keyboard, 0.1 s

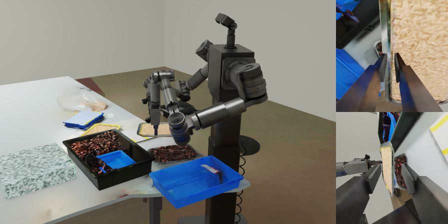R -106 674 1880, -6 43 -90, 2 90 43, 33. L -62 706 1621, 0 100 0, 1 0 100, 12. Camera 863, 0 34 94, 100 0 0

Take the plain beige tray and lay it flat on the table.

R> x1 L> a2 w7 e1 x12
